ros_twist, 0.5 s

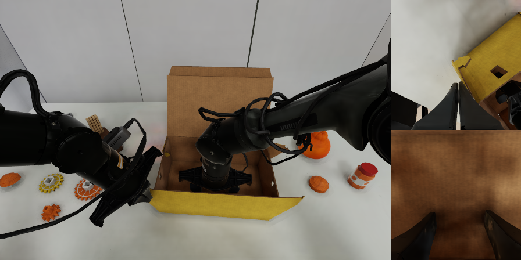R 301 -57 15, 17 -2 -98, -9 -100 0, 59. L 243 95 91, 20 -24 -95, 73 -62 30, 0. Camera 15 -16 491, 73 1 -68, -1 -100 -2

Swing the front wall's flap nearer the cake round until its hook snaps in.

right_twist: {linear: {x: 0.000, y: 0.000, z: 0.000}, angular: {x: 0.00, y: 0.00, z: 0.00}}
right_gripper: {position: 0.060}
left_twist: {linear: {x: 0.043, y: 0.006, z: -0.001}, angular: {x: 0.00, y: 0.00, z: 0.00}}
left_gripper: {position: 0.000}
